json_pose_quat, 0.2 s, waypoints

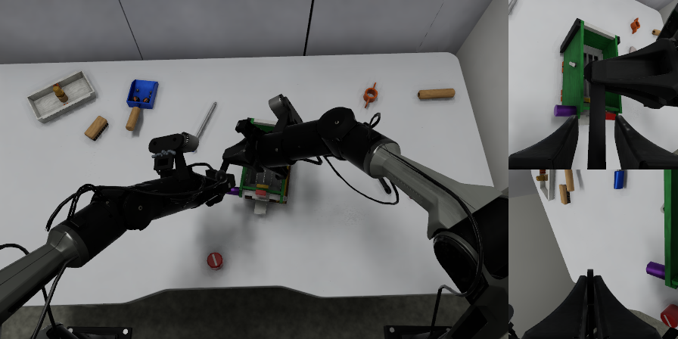R 334 45 176, 16 81 -56, -29 -51 -81, 5. L 281 66 177, 45 -57 -69, -15 -81 57, 34. Camera 9 2 853, 40 0 -92, -1 -100 -1
{"right": {"position": [0.334, 0.045, 0.176], "rotation": [0.467, -0.868, 0.167, -0.004], "gripper": 0.005}, "left": {"position": [0.281, 0.066, 0.177], "rotation": [0.309, 0.919, 0.000, 0.245], "gripper": 0.034}}

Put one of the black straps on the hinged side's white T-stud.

{"right": {"position": [0.334, 0.046, 0.178], "rotation": [0.470, -0.867, 0.165, -0.006], "gripper": 0.000}, "left": {"position": [0.285, 0.066, 0.180], "rotation": [0.310, 0.916, -0.005, 0.255]}}
